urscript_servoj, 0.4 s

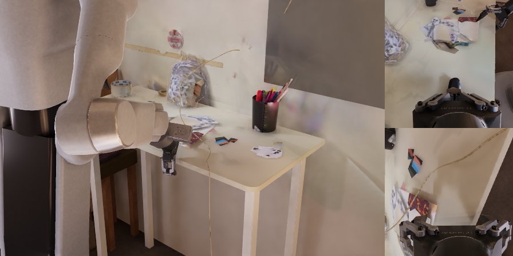R joints -115 70 26 120 102 7 24, 289 -239 -31, 71 6 -70, -70 -6 -71, 102. L joints 23 -36 27 -89 -20 19 66, 451 116 95, -2 -64 -77, -100 4 0, 0. Camera -837 -779 596, 84 38 -39, 41 -91 0
servoj([-2.0139, 1.2285, 0.4533, 2.1000, 1.7816, 0.1178, 0.4158]) # right
rq_move(0) # right
servoj([0.4068, -0.6288, 0.4755, -1.5562, -0.3448, 0.3238, 1.1484]) # left
rq_move(255) # left

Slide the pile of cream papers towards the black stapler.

servoj([-2.0977, 1.2383, 0.4407, 2.1174, 1.7559, 0.1306, 0.3621]) # right
